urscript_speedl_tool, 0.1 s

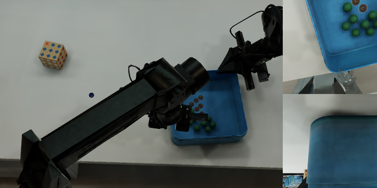R 199 817 429, -66 75 -4, 6 -1 -100, 3. L 56 766 256, 12 99 0, 98 -12 -17, 22. Camera 872, -2 91 40, 100 2 0

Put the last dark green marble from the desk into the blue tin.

speedl(in_tool([0.000, 0.000, 0.000, 0.00, 0.00, 0.00]), a=5) # right
rq_move(255) # right
speedl(in_tool([-0.050, -0.100, -0.034, 0.00, 0.00, 0.00]), a=5) # left
rq_move(193) # left
